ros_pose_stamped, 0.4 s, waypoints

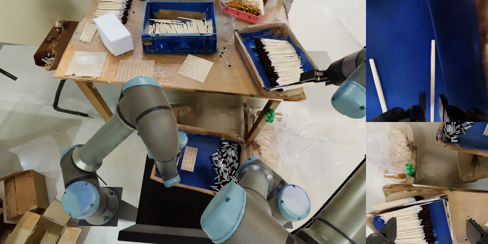R 371 -430 284, 45 2 -89, 1 100 2, 88. L 318 94 -349, 9 21 -97, 41 88 23, 19. Camera -89 23 845, 46 -1 -89, 1 -100 1
right_pose: {position: {x: 0.3714, y: -0.4301, z: 0.2845}, orientation: {x: 0.005, y: 0.973, z: 0.010, w: 0.233}}
right_gripper: {position: 0.0876}
left_pose: {position: {x: 0.3180, y: 0.0936, z: -0.3486}, orientation: {x: 0.214, y: 0.970, z: 0.111, w: 0.024}}
left_gripper: {position: 0.0194}

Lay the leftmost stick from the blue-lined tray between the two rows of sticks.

left_pose: {position: {x: 0.3186, y: 0.0935, z: -0.3497}, orientation: {x: 0.214, y: 0.970, z: 0.110, w: 0.025}}
left_gripper: {position: 0.0081}
